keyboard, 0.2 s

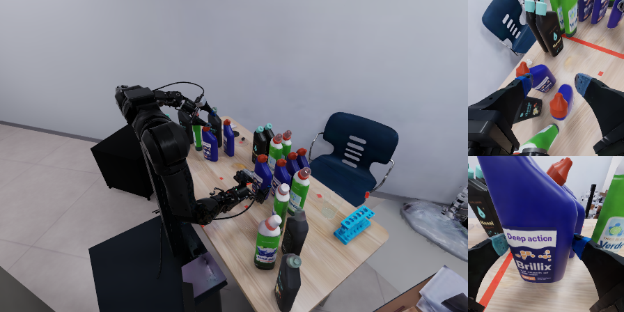R 118 660 708, 77 2 63, 63 3 -77, 87. L -107 539 999, 85 53 -8, -28 32 -90, 61. Camera 784, 0 60 80, 100 0 0

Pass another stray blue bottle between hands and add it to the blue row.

R> d12 f3 s5 e4 x40 L> f1 s1
